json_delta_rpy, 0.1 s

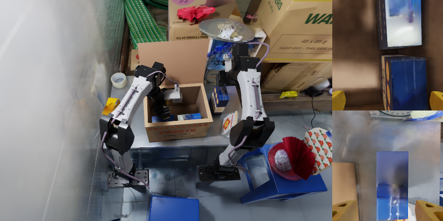R 377 -278 255, 41 -4 -91, -2 -100 3, 50. L 273 14 209, -15 -40 -90, -99 0 16, 75. Camera -141 39 927, 49 -2 -87, -6 -100 -1

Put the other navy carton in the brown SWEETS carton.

{"right": {"position": {"x": 0.2, "y": -2.4, "z": -7.4}, "rotation": {"roll": 0.3, "pitch": 0.6, "yaw": -0.1}, "grip": 0.96}, "left": {"position": {"x": 0.5, "y": 7.9, "z": 12.1}, "rotation": {"roll": 0.4, "pitch": -0.7, "yaw": 2.3}, "grip": 0.81}}
